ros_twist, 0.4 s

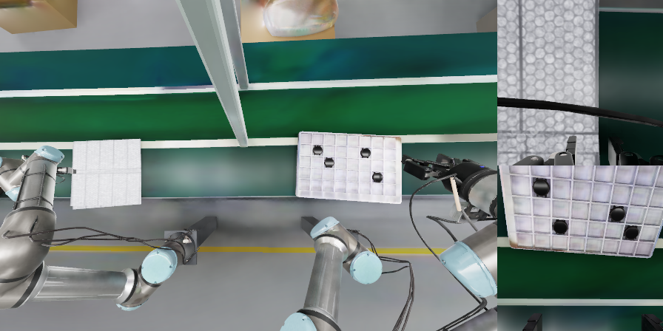R 375 -442 428, 49 1 -87, -1 100 1, 88. L 379 959 24, 1 0 -100, -3 100 0, 32. Camera 306 2 985, 9 5 -99, -1 -100 -5

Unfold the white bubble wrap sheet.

right_twist: {linear: {x: 0.000, y: 0.000, z: 0.000}, angular: {x: 0.00, y: 0.00, z: 0.00}}
right_gripper: {position: 0.088}
left_twist: {linear: {x: 0.000, y: 0.000, z: -0.009}, angular: {x: 0.00, y: 0.00, z: 0.00}}
left_gripper: {position: 0.032}
